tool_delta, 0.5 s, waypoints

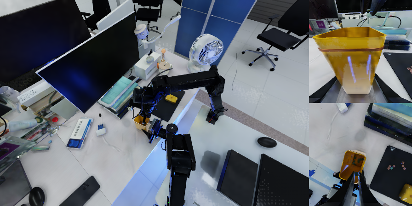R -63 587 279, -34 94 -5, 16 11 98, 10. L -59 697 255, -89 15 44, 44 0 90, 58. Camera 735, 0 85 52, 100 0 0

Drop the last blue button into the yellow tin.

R503488508502502493515 L494501500498498503460
